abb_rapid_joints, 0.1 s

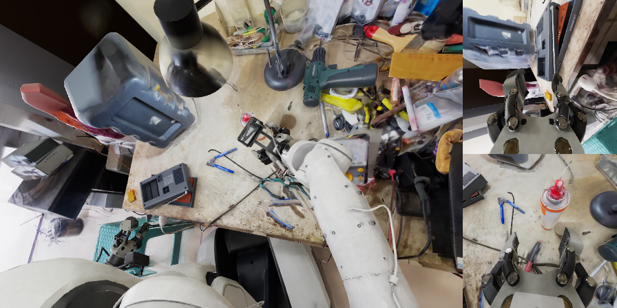R joints -122 -48 109 -107 -57 -37 15, 331 -333 110, 66 50 -56, 60 -80 0, 84. L joints 76 -25 1 -111 146 41 -34, 220 166 104, 78 -54 -30, -36 -1 -93, 49. Camera 92 -425 723, 34 29 -90, -26 -89 -38
T_ROB_R: MoveAbsJ [-122.4,-47.6,108.8,-107.0,-57.3,-36.5,14.8], vmax, fine, tool0;
T_ROB_R: g_MoveTo 84.2;
T_ROB_L: MoveAbsJ [76.0,-25.5,0.9,-110.6,145.9,40.9,-34.4], vmax, fine, tool0;
T_ROB_L: g_MoveTo 49.2;

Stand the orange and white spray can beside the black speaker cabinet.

T_ROB_R: MoveAbsJ [-121.6,-47.6,109.3,-105.6,-57.2,-37.1,13.4], vmax, fine, tool0;
T_ROB_R: g_MoveTo 84.6;
T_ROB_L: g_MoveTo 49.6;
